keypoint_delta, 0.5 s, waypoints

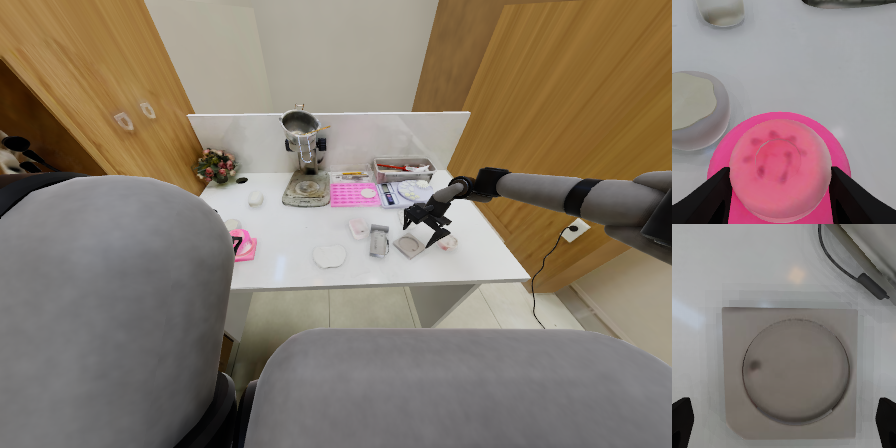R 256 483 418, -31 93 -21, -55 0 84, 88. L -301 451 377, 17 50 85, 98 0 -20, 47. Base. Camera 534, 0 72 70, 100 0 0

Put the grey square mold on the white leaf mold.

R499500500504500496500500504 L498501500521500495479499504
